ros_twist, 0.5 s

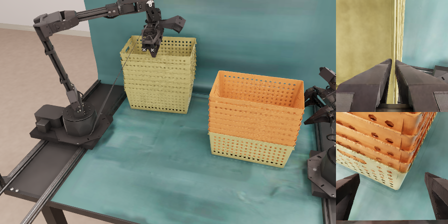R 163 -331 132, -38 77 -52, 90 44 0, 68. L 204 222 281, 12 0 -99, -99 -11 -12, 2. Camera -789 -166 807, 75 26 -60, 30 -95 -4

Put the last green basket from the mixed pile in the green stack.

right_twist: {linear: {x: 0.000, y: 0.000, z: 0.000}, angular: {x: 0.00, y: 0.00, z: 0.00}}
right_gripper: {position: 0.069}
left_twist: {linear: {x: 0.000, y: 0.000, z: -0.012}, angular: {x: 0.00, y: 0.00, z: 0.00}}
left_gripper: {position: 0.000}
